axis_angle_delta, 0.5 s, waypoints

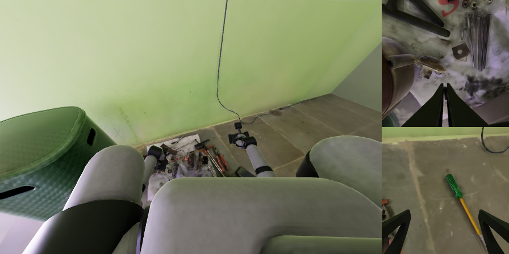R 581 -283 186, 73 -13 -68, 3 -98 22, 89. L 374 259 101, 10 -3 -99, -26 -97 0, 4. Base. Camera 61 61 816, 70 0 -71, 0 -100 0

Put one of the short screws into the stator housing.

left gripper: 0.0
base: 2.2 -1.1 0.0
